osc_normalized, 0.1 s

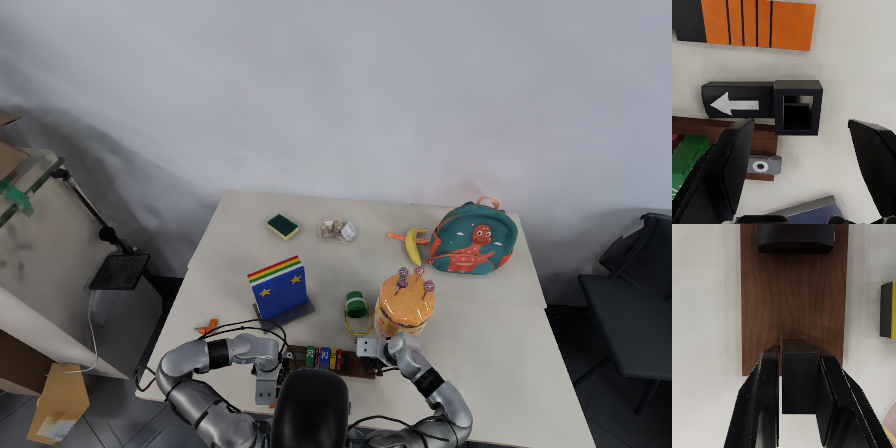R 254 -135 31, 1 42 -91, 100 -1 0, 14. L 188 127 60, -1 0 -100, -8 100 1, 57. Camera -78 -38 1030, 64 3 -77, 8 -100 3

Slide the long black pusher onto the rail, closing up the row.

[0.000, 0.000, 0.000, 0.000, 0.000, 0.000, 1.00, 0.001, -0.002, -0.012, 0.000, 0.000, 0.000, -0.39]
